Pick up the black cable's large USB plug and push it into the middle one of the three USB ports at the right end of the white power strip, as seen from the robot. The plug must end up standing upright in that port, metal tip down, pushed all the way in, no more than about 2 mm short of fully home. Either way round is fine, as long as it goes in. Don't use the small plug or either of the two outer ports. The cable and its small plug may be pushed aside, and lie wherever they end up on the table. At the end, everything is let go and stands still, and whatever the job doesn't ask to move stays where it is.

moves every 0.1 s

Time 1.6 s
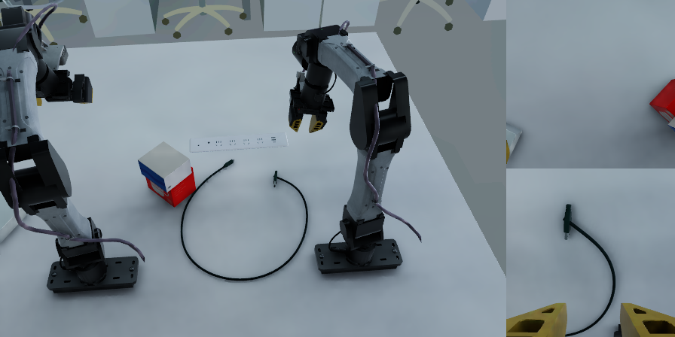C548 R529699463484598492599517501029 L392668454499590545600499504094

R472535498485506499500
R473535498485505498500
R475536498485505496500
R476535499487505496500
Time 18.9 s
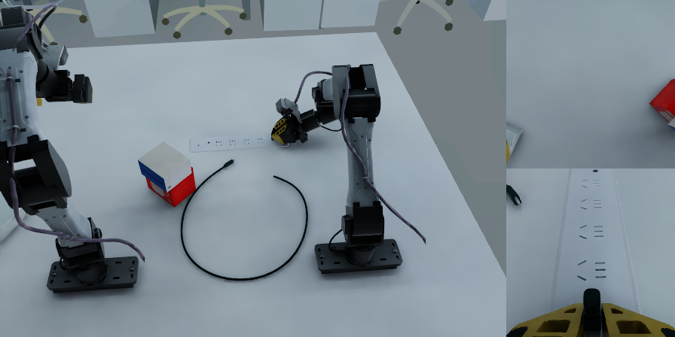C548 R514738500410543491491501600008 L392668454499590544600499504094

R505529488496499490493
R501512493498499496493
R498496499500499501493
R498497499
hold
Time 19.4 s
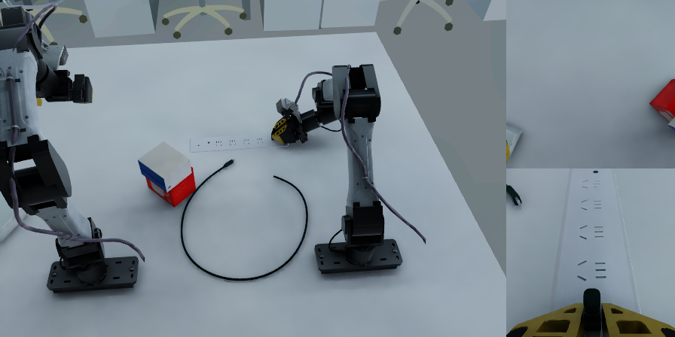C548 R514738500410543492491500600008 L392668454499590544600499504094

hold
hold
hold
hold
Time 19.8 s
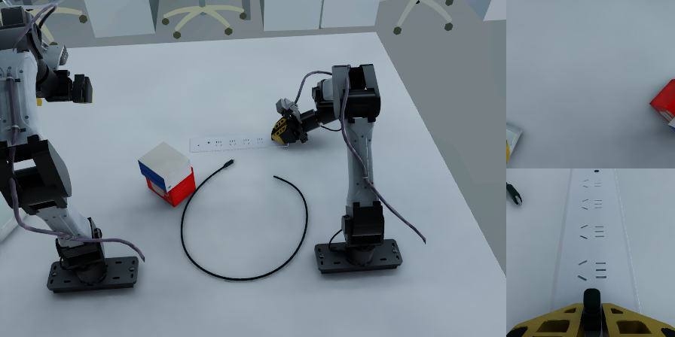C548 R514738500410544491490500600008 L392668454499590544600499504094

hold
hold
hold
R499499500500500501527
R499499500500500501527
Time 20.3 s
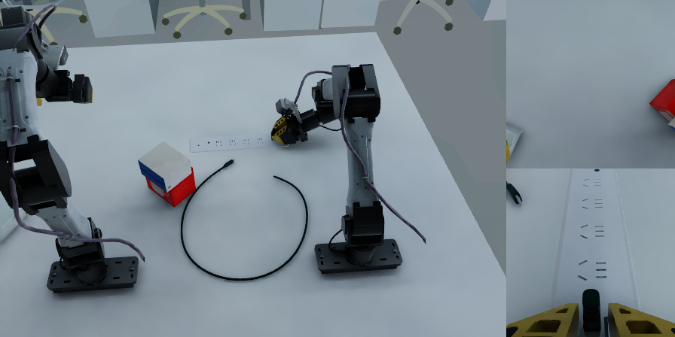C548 R513738500411544491490500599024 L392668454499590544600499504094

R499499500500500501518
hold
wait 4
R506495501
R512490502
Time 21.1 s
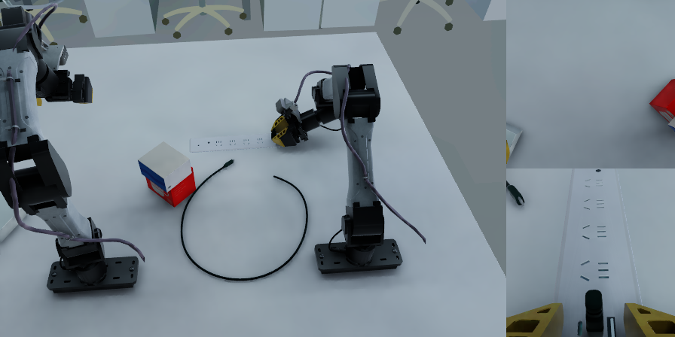C548 R514738499411544490490502599033 L392668454499590544600499504094

R522482504
R533476508504501501500
R544467510506501501500
R549461511507500501500
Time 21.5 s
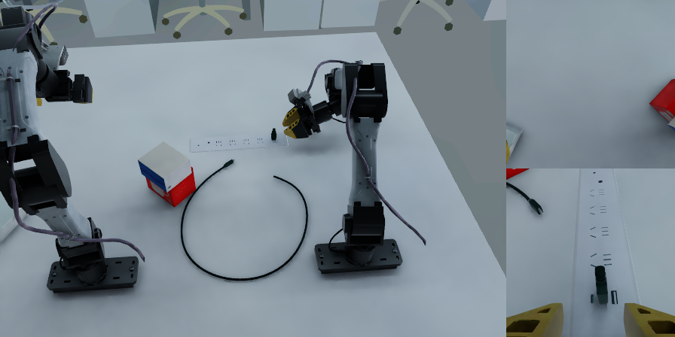C548 R524728500410542489492509599033 L392668454499590544600499504094

R535474510509499500500
R519491508511498500500
R506503500506497499500
R502504498502497499500
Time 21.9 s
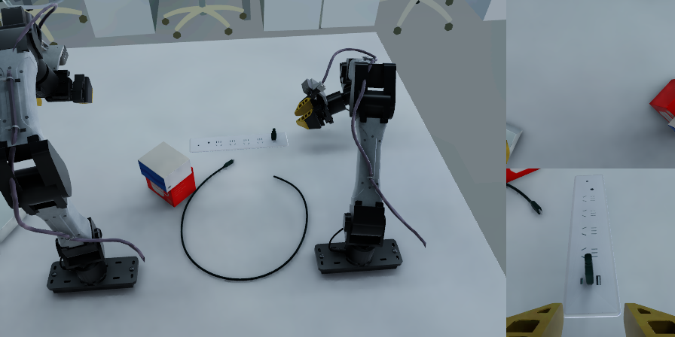C548 R530723502409542492492501600033 L392668454499590544600499504094

R501503498502498498500
R501502499
R501502499
hold
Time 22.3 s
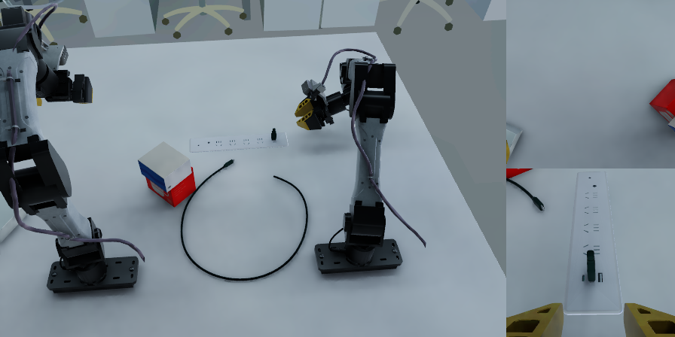C548 R531724502410543491490501600033 L392668454499590544600499504094

hold
hold
hold
hold
R500499498
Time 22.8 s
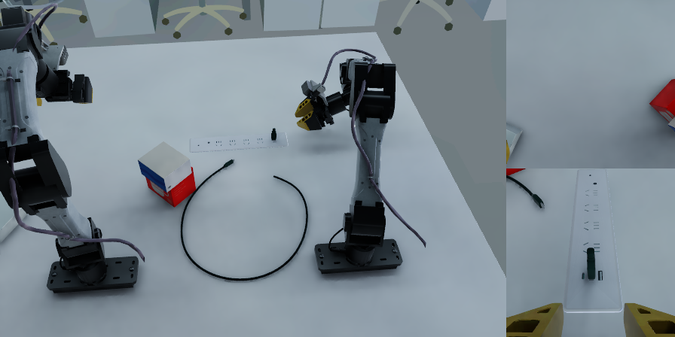C548 R531724502410543491490500600033 L392668454499590544600499504094

R500498499
R500498500
R500497500
R500497501
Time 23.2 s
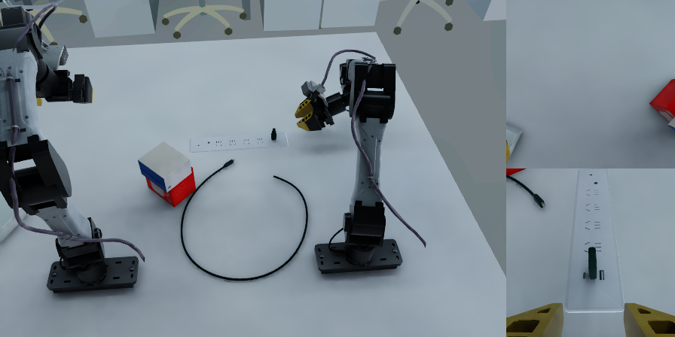C548 R531724502410543491490501600033 L392668454499590544600499504094

R500497500
R500497500
R500497501
R500497500
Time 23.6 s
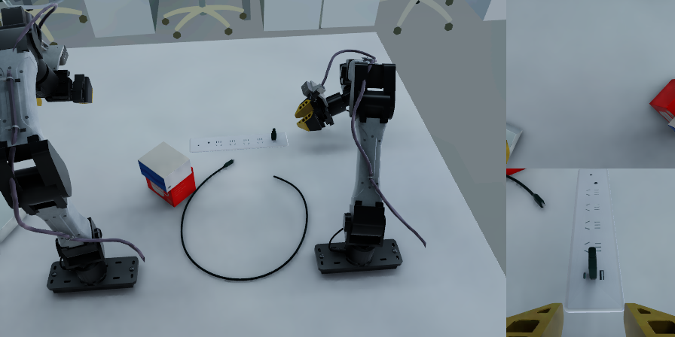C548 R531724502410543491490501600033 L392668454499590544600499504094

R500498501
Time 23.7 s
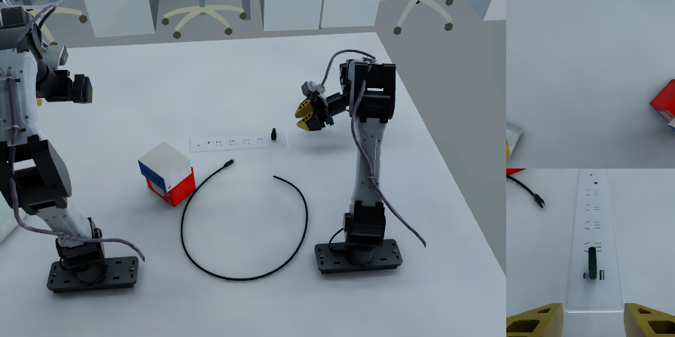C548 R531724502410543491490501600033 L392668454499590544600499504094

done
